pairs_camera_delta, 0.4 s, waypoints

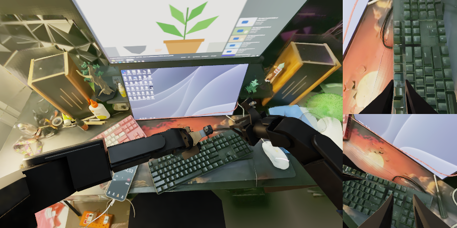R 230 41 547, -43 -4 90, 75 -57 33, 28. L 100 119 607, 54 20 82, 35 83 -44, 17. Base. Camera 655, -1 -51 -86

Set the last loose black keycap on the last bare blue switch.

R: position x=+0 y=+0 z=+0 grip=+2 | L: position x=-37 y=+4 z=-19 rotation rx=-1.1 ry=+1.1 rz=-1.2 grip=+25
